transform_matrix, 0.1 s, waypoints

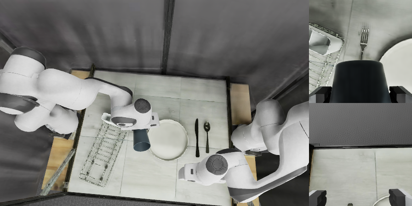R -256 -225 253, -17 -1 -99, 0 100 -1, 75. L -26 79 165, -12 8 -99, 18 -98 -10, 70. Camera -266 -5 1234, 34 2 -94, 9 -100 2
right matrix: -0.986 -0.005 -0.169 -0.256 -0.004 1.000 -0.006 -0.225 0.169 -0.006 -0.986 0.253; gripper: 0.075
left matrix: 0.976 0.183 -0.119 -0.026 0.193 -0.978 0.079 0.079 -0.102 -0.100 -0.990 0.165; gripper: 0.070

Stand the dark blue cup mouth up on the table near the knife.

right matrix: -0.985 -0.003 -0.173 -0.256 -0.002 1.000 -0.004 -0.226 0.173 -0.004 -0.985 0.253; gripper: 0.078
left matrix: 0.924 0.292 -0.245 0.005 0.300 -0.954 -0.005 0.020 -0.235 -0.069 -0.969 0.156; gripper: 0.030
